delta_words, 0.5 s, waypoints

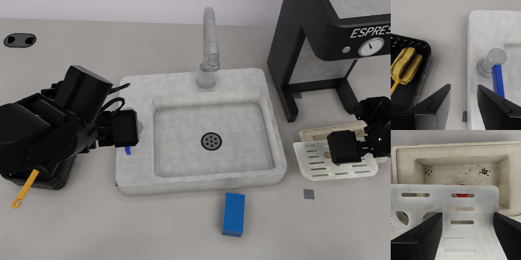R 349 627 327, -3 96 28, 99 0 11, 55. L -197 535 330, -5 80 60, 100 0 9, 30. Camera 710, 0 85 52, 100 0 0

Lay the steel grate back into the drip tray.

R right 28 down 3 away 20 ccw 2 close 3 L tipaway 0 open 1
